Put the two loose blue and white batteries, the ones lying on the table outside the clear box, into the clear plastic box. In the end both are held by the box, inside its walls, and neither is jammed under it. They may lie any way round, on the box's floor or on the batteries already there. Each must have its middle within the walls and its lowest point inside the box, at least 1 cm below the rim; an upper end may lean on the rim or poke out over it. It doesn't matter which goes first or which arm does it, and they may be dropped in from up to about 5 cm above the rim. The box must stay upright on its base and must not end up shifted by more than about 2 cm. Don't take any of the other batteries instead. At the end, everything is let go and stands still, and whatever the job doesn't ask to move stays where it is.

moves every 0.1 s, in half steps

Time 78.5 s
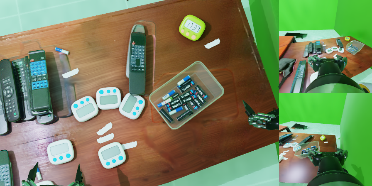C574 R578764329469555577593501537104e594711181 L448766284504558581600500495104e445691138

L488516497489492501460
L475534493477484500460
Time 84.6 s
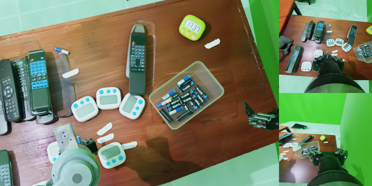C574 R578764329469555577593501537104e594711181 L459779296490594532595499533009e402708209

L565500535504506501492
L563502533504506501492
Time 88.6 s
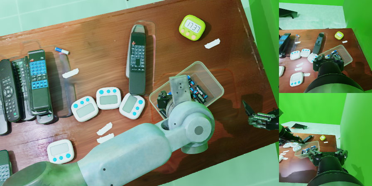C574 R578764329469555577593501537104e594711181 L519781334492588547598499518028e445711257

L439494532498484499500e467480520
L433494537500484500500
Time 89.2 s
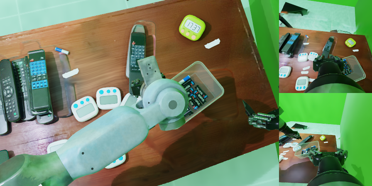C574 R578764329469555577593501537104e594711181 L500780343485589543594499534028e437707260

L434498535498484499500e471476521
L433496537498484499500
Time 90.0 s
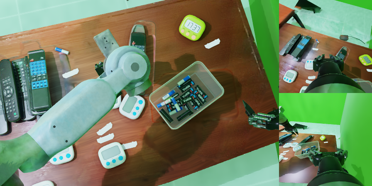C574 R578764329469555577593501537104e594711181 L474780355478591536584499554028e429700265

L436500534499486498500
L432500533498484499500
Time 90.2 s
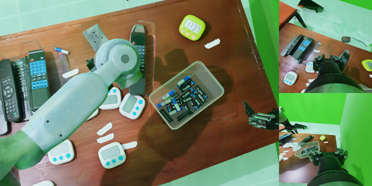C574 R578764329469555577593501537104e594711181 L468781358477591534581499558028e428699265

L434498535498484499500
L436506534499484498500
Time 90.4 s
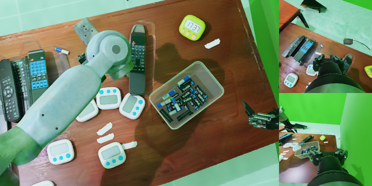C574 R578764329469555577593501537104e594711181 L462781361475591532578499562028e427698266

L434510533499484498500
L435520529498484499500e501480519
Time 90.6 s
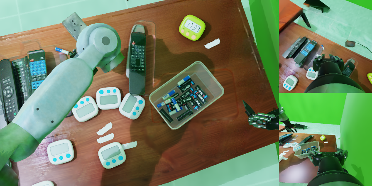C574 R578764329469555577593501537104e594711181 L455782364474592530575499567028e427697268

L439526530498484499500e506480523
L447532526498484499500
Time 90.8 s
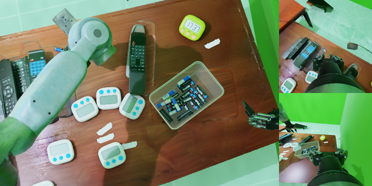C574 R578764329469555577593501537104e594711181 L450785367473592528571499571028e428695270

L459534519498486499500
L469530514498490499500
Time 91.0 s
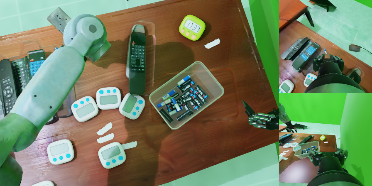C574 R578764329469555577593501537104e594711181 L446788369472592526568500574028e430694271

L483516508
L488512507501496498500
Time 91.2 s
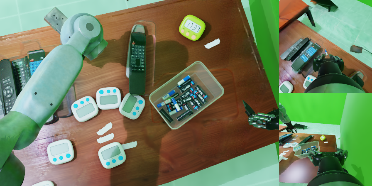C574 R578764329469555577593501537104e594711181 L444790369472592526566500575028e431694272

L493514509501496498500
L490516507498494499500
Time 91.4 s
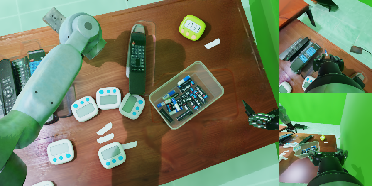C574 R578764329469555577593501537104e594711181 L443792370471593525565500576028e432694272

L492514506
L492512506501496498500
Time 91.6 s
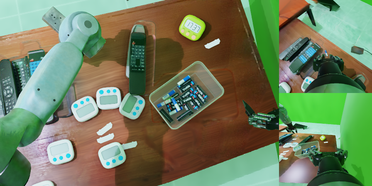C574 R578764329469555577593501537104e594711181 L442793371471593524564500577028e434694273

L493512504
L494512505501496498500e507490510
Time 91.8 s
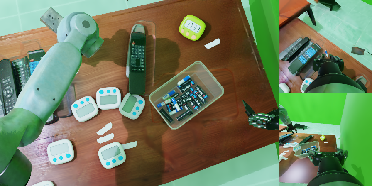C574 R578764329469555577593501537104e594711181 L441794371472593524563499578028e434693273

L496510505e509488513
L494502507
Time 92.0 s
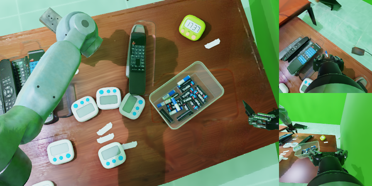C574 R578764329469555577593501537104e594711181 L440795371471593524562499578028e434692274

hold
L503500503
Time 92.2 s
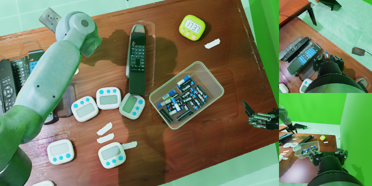C574 R578764329469555577593501537104e594711181 L440795371471593524562499578028e434692274

L503500503
hold
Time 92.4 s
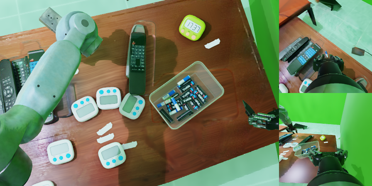C574 R578764329469555577593501537104e594711181 L440795372471593524562499578028e435692275

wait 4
L498520501500490500500
L495540503500482500500
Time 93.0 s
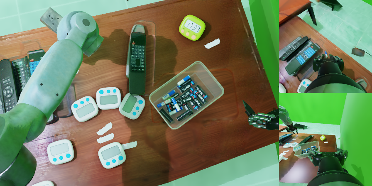C574 R578764329469555577593501537104e594711181 L441797372471593523560498580028e438692276

L490542499498486501500
L480534498498494501500
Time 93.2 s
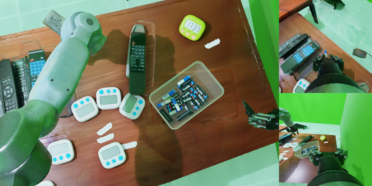C574 R578764329469555577593501537104e594711181 L441801373471593522557499582028e445691278

L479522500
L485514500
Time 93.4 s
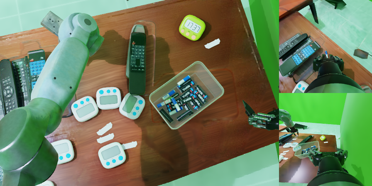C574 R578764329469555577593501537104e594711181 L439804373470593521556499583028e447691278

L494506500499500502473
L496502499499500502473
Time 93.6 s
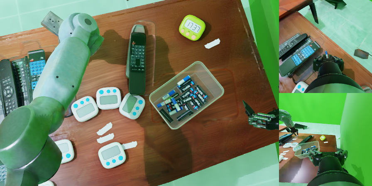C574 R578764329469555577593501537104e594711181 L439804373470593521556499583015e449690279

L496500499500500500482
L498500499500500500491
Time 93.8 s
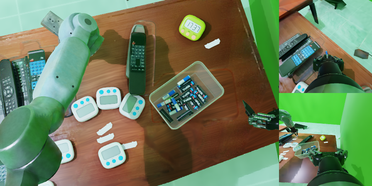C574 R578764329469555577593501537104e594711181 L439804373470593522556499583010e449690279

L498502499500500500491
L499502498500500500491
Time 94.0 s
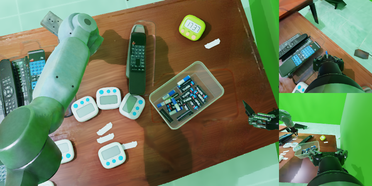C574 R578764329469555577593501537104e594711181 L439804373470593522556499583010e448691279

L500486500
L499472498
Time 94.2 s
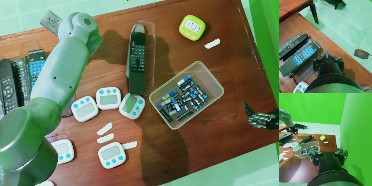C574 R578764329469555577593501537104e594711181 L438802372469593521556500583010e445691278

L511446497
L526426495
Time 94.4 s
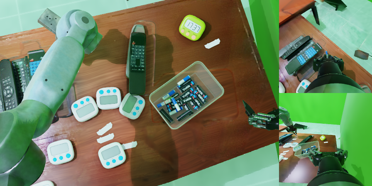C574 R578764329469555577593501537104e594711181 L438796371469593520556501583010e440691277

L527448501
L517480505
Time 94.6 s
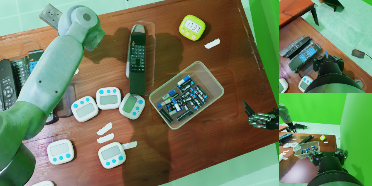C574 R578764329469555577593501537104e594711181 L441792372470593522557499582010e436691276

hold
L497502497
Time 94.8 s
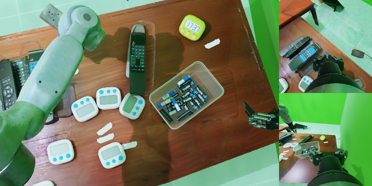C574 R578764329469555577593501537104e594711181 L441792372470593522557499582010e436691276

hold
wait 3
L519478491499506502491
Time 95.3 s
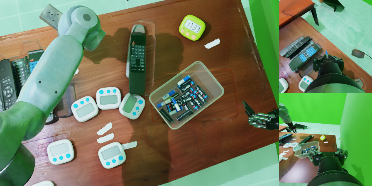C574 R578764329469555577593501537104e594711181 L441791371470593521557500582010e435691275

L540454484501514502491
L559446484504520501491
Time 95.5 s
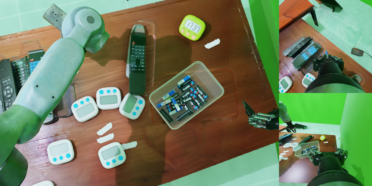C574 R578764329469555577593501537104e594711181 L445787369470593523561500580010e432692274

L564450481504522501491
L565462477504520501491
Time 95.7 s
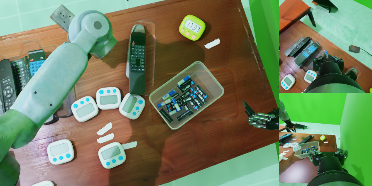C574 R578764329469555577593501537104e594711181 L451782367471592526566500575010e429692272

L567470476504520501491
L570484472501520502491
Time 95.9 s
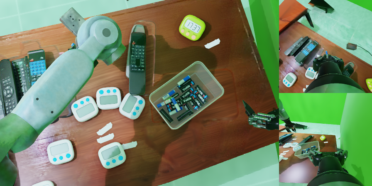C574 R578764329469555577593501537104e594711181 L457779364472592529571499571010e427693271

L571492471501520502491e499498502
L573498471501520502491e501496502
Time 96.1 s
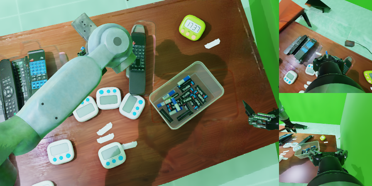C574 R578764329469555577593501537104e594711181 L462779362473592530574499568010e427693271

L570496472503520503491
L570496474504518501491
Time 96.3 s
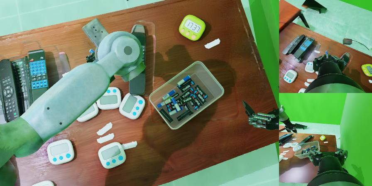C574 R578764329469555577593501537104e594711181 L470779359475591533579500561010e428693271

L575500470502518501491
L573500469501520502491
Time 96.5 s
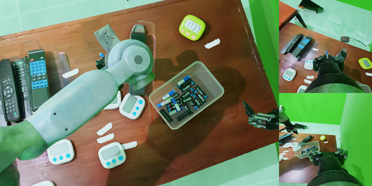C574 R578764329469555577593501537104e594711181 L477779356476590535582500557010e429694271

L573500469504520501491e512496508
L572500469504520501491e512494510
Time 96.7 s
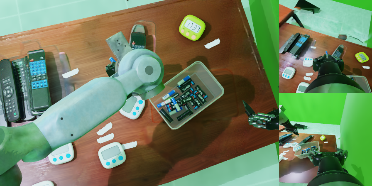C574 R578764329469555577593501537104e594711181 L484779352478590537586499551010e430694271

L572498473503520503491
L574496475504518501491
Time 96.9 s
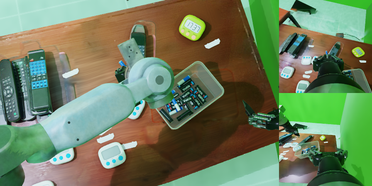C574 R578764329469555577593501537104e594711181 L491779350480589540589500546010e432694272

L573498471502518501491
L570500468502520501491
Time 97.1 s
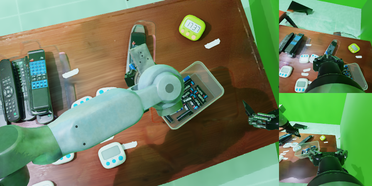C574 R578764329469555577593501537104e594711181 L498779347482589542592499540010e434695272

L572500469502520501491e523494513
L572500469502520501491e527492514
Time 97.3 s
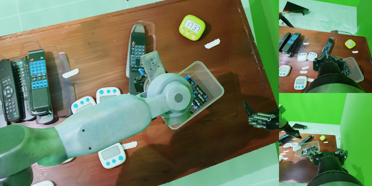C574 R578764329469555577593501537104e594711181 L503779344484589542593499536010e436695273

L572496475504520501491
L572502475504518501491
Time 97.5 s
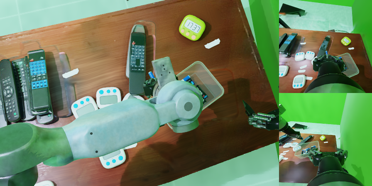C574 R578764329469555577593501537104e594711181 L511779341487588545596499528010e439695274

L573508471504518501491
L569520470504520501491
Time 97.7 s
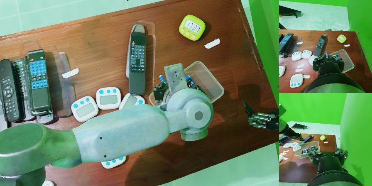C574 R578764329469555577593501537104e594711181 L518780338490588547597499522010e443696274

L560524473502518501491
L537520481502512501491
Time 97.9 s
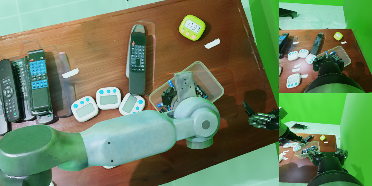C574 R578764329469555577593501537104e594711181 L523781336492587548598499518010e445696274

L529518487502508501491
L526520489502508501491e518500503
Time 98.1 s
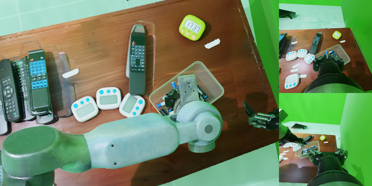C574 R578764329469555577593501537104e594711181 L526784334494587549599499514010e447697273

L526518489500508500491e517498505
L518514495501506502491
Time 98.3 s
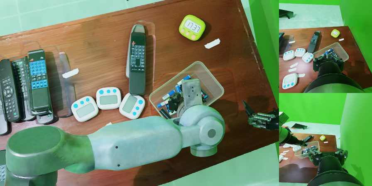C574 R578764329469555577593501537104e594711181 L528785333494587549599499512010e449697274

L517510499502506501491
L513506498
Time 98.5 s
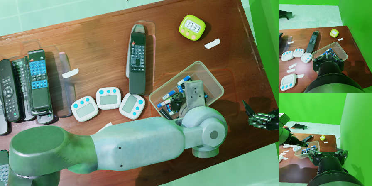C574 R578764329469555577593501537104e594711181 L530786333495587549599499511010e450697274

L503502497500502500519
L502498499500502500519
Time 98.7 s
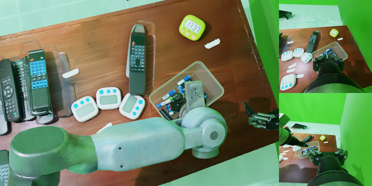C574 R578764329469555577593501537104e594711181 L530786333496587549599499510017e450697274

L502486494500502500516
L500472492500500500505
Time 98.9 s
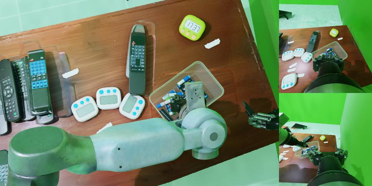C574 R578764329469555577593501537104e594711181 L530786332496587549599499510027e449697274

L503476497
L505488504
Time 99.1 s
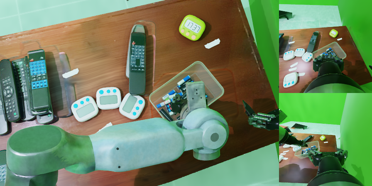C574 R578764329469555577593501537104e594711181 L530783331496587549599499510028e449697274

hold
hold
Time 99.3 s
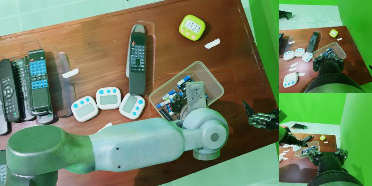C574 R578764329469555577593501537104e594711181 L530783331496587549599499510028e449697274

hold
hold
L501482488502500501540
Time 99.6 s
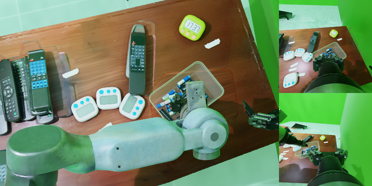C574 R578764329469555577593501537104e594711181 L530783331495587549599499511033e448696274

L503464474502502501540
L511444455500502500537
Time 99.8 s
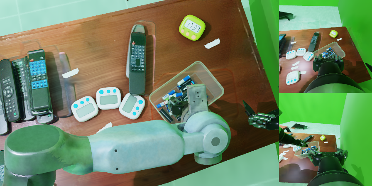C574 R578764329469555577593501537104e594711181 L530779328495587549599500510062e447696274

L509432446500502500518
L515424442501502498508
